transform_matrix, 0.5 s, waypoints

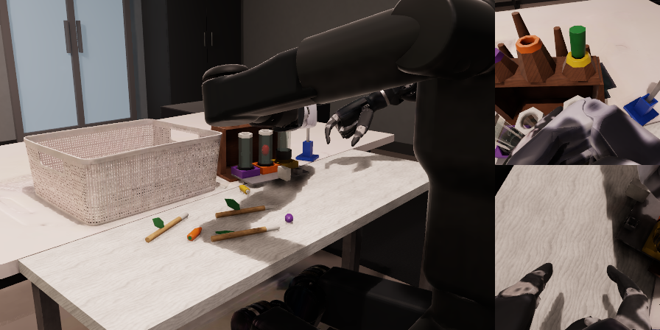R 420 -226 81, -25 63 -74, 93 36 0, 53, tips 6 85 172, 7 157 180, -12 101 122, -23 102 122, -37 101 124. L 527 -132 121, 84 -14 -52, -19 -98 -4, 28, tips 29 108 163, 31 160 168, 30 111 106, 50 114 101, 65 118 97. Camera -250 746 357, 69 -67 -28, -70 -72 0
right matrix: -0.265 0.932 -0.248 0.420 0.687 0.363 0.630 -0.226 0.677 -0.003 -0.736 0.081; gripper: 0.053; thumb: 0.006 0.085 0.172; index: 0.007 0.157 0.180; middle: -0.012 0.101 0.122; ring: -0.023 0.102 0.122; little: -0.037 0.101 0.124
left matrix: 0.508 -0.186 0.841 0.527 -0.134 -0.982 -0.136 -0.132 0.851 -0.043 -0.524 0.121; gripper: 0.028; thumb: 0.029 0.108 0.163; index: 0.031 0.160 0.168; middle: 0.030 0.111 0.106; ring: 0.050 0.114 0.101; little: 0.065 0.118 0.097

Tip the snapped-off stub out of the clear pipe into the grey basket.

right matrix: -0.266 0.932 -0.248 0.420 0.687 0.363 0.630 -0.226 0.677 -0.003 -0.736 0.081; gripper: 0.058; thumb: 0.006 0.086 0.172; index: 0.007 0.156 0.180
left matrix: 0.516 -0.186 0.836 0.525 -0.130 -0.982 -0.138 -0.133 0.847 -0.038 -0.531 0.105; gripper: 0.000; index: 0.031 0.160 0.167
